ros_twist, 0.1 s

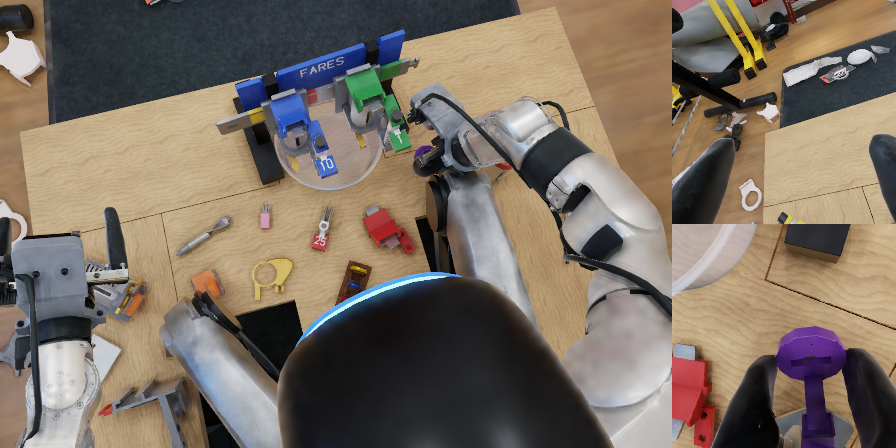R 304 -196 222, 26 19 -95, 21 -97 -14, 35. L 332 248 435, 96 -10 -26, -20 -89 -40, 83. Camera 118 34 942, 21 -9 -97, -38 -92 0

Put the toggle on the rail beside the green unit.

right_twist: {linear: {x: 0.000, y: -0.004, z: -0.002}, angular: {x: 0.00, y: 0.00, z: 0.00}}
right_gripper: {position: 0.000}
left_twist: {linear: {x: 0.000, y: 0.000, z: 0.000}, angular: {x: 0.00, y: 0.00, z: 0.00}}
left_gripper: {position: 0.085}
